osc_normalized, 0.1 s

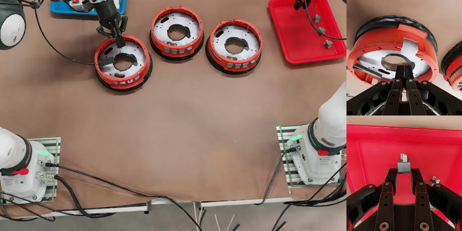R 590 -596 57, -11 1 -99, 13 -99 -2, 24. L 433 177 86, -45 -22 -87, 50 -87 -4, 0. Camera -249 8 1085, 34 -2 -94, -7 -100 0

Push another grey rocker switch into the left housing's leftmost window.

[-0.025, 0.039, 0.072, -0.006, 0.003, -0.004, 1.00, -0.001, 0.000, -0.022, -0.001, -0.002, 0.006, 1.00]
